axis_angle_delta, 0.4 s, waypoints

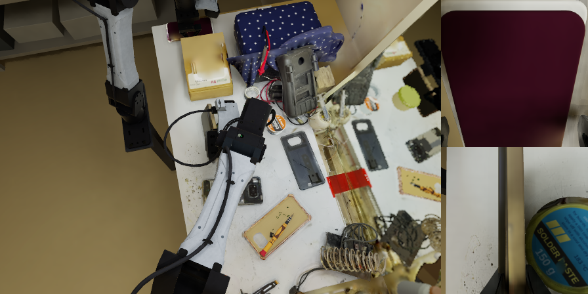R 218 168 73, -27 46 -85, 95 0 -30, 15. L 216 585 18, -1 -3 -100, -3 -100 3, 97. Camera 185 -47 743, 6 27 -96, 98 -21 0

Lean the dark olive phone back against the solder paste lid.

right position: -0.2 -0.4 -0.6; rotation: -0.77 0.62 -0.15 1.0; gripper: 0.0
left position: 0.2 0.1 0.0; rotation: 0.87 0.45 0.20 1.1; gripper: 9.8
